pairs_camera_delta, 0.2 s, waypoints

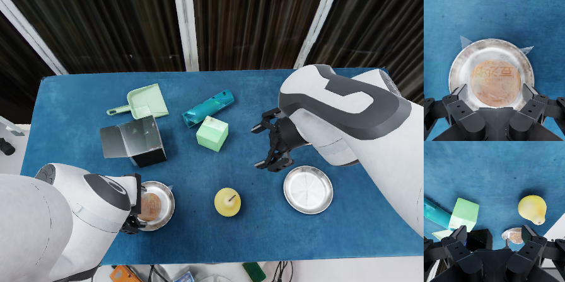R 112 17 748, -57 33 75, 4 92 -38, 85. L -188 182 823, 35 33 88, 9 92 -39, 85. Camera 851, -2 -38 -92

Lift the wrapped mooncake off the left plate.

R: grip=+1 | L: position x=+0 y=+0 z=+0 rotation rx=+0.0 ry=+0.1 rz=+0.0 grip=-1
